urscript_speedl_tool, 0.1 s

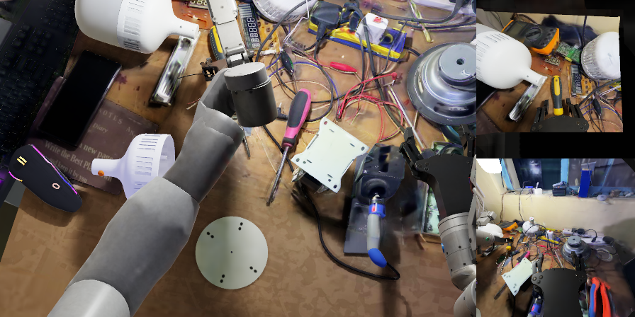R 288 819 269, -6 27 96, 100 0 6, 72. L -24 966 456, -15 79 60, 97 -1 26, 46. Camera 1009, 0 96 27, 100 0 0

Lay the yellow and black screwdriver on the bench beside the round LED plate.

speedl(in_tool([0.000, 0.000, 0.000, 0.00, 0.00, 0.00]), a=5) # right
rq_move(0) # right
speedl(in_tool([0.000, 0.000, 0.037, 0.00, 0.00, 0.00]), a=5) # left
rq_move(95) # left
